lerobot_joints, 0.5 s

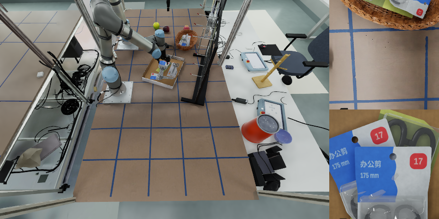R joints 114 -74 120 -140 -93 -45, 415 -59 57, 9 -2 -100, 93 -36 9, 88. L joints -74 -84 -94 -92 90 16, 469 371 354, 0 0 -100, 0 -100 0, 87. Camera 433 -1113 997, -1 48 -87, 100 -1 -1
{"right_j1.pos": 114.0, "right_j2.pos": -74.4, "right_j3.pos": 120.4, "right_j4.pos": -140.2, "right_j5.pos": -93.1, "right_j6.pos": -44.5, "right_grip.pos": 100, "left_j1.pos": -73.7, "left_j2.pos": -83.9, "left_j3.pos": -94.4, "left_j4.pos": -91.7, "left_j5.pos": 90.0, "left_j6.pos": 15.9, "left_grip.pos": 100}

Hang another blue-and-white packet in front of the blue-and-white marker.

{"right_j1.pos": 113.8, "right_j2.pos": -73.5, "right_j3.pos": 121.0, "right_j4.pos": -141.7, "right_j5.pos": -92.8, "right_j6.pos": -44.7, "right_grip.pos": 99, "left_j1.pos": -73.7, "left_j2.pos": -83.9, "left_j3.pos": -94.4, "left_j4.pos": -91.7, "left_j5.pos": 90.0, "left_j6.pos": 15.9, "left_grip.pos": 100}
